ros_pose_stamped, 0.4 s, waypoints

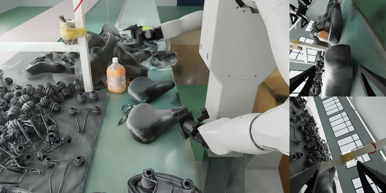R 481 -329 310, 75 66 11, 15 -33 93, 76. L 239 67 63, 43 -88 -20, -39 2 -92, 88. Camera 376 971 682, 0 -87 -49, -100 0 0
right_pose: {position: {x: 0.4813, y: -0.3288, z: 0.3100}, orientation: {x: 0.378, y: 0.550, z: 0.722, w: 0.181}}
right_gripper: {position: 0.0755}
left_pose: {position: {x: 0.2385, y: 0.0672, z: 0.0632}, orientation: {x: -0.303, y: 0.713, z: -0.631, w: 0.031}}
left_gripper: {position: 0.0884}

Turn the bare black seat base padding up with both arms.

right_pose: {position: {x: 0.4813, y: -0.3287, z: 0.3099}, orientation: {x: 0.377, y: 0.550, z: 0.723, w: 0.181}}
right_gripper: {position: 0.0764}
left_pose: {position: {x: 0.2431, y: 0.1177, z: 0.0717}, orientation: {x: -0.311, y: 0.719, z: -0.621, w: 0.037}}
left_gripper: {position: 0.0900}
